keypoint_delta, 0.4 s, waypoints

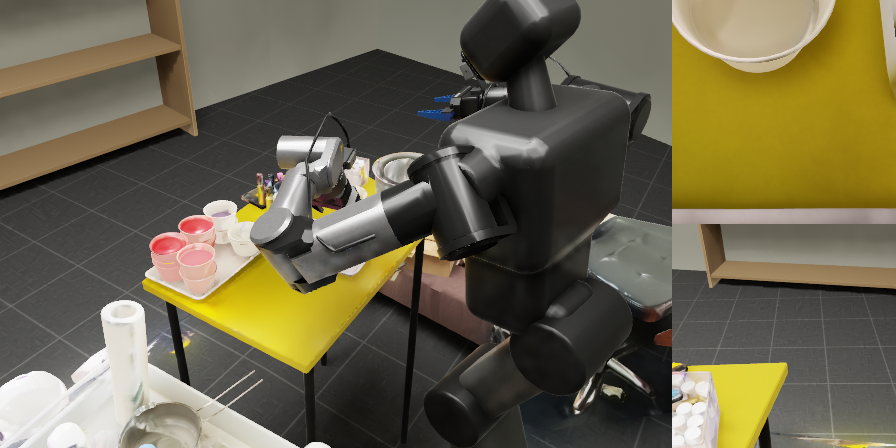R 238 633 1460, -84 26 48, 51 3 86, 101. L 9 790 1206, 20 82 54, 93 0 -36, 92. Camera 843, 0 56 83, 100 0 0

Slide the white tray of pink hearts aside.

L505518514506500497498500501
